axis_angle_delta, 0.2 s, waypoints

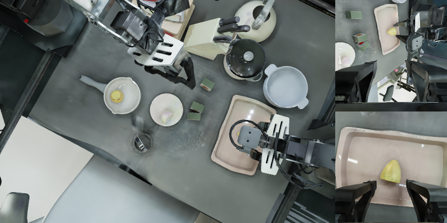R -51 -241 36, -5 23 -97, 98 22 0, 50. L -31 20 236, -5 -74 -67, -4 -67 74, 47. Camera -123 10 725, 4 2 -100, 46 -89 0

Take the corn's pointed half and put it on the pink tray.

right position: 0.3 -1.3 4.9; rotation: 0.96 0.29 0.03 0.9; gripper: 5.0
left gripper: 4.8
